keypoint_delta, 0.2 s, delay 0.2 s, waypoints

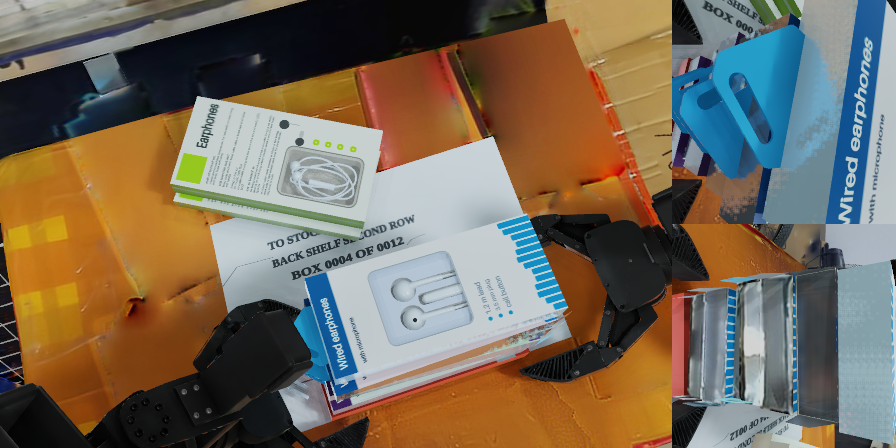R 142 692 188, -86 42 -28, -30 0 95, 100. L 3 695 143, 62 68 38, 52 0 -86, 108. Camera 704, 0 93 38, 100 0 0

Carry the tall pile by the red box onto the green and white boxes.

R496500499499500504501500495 L504501502500500500500500500
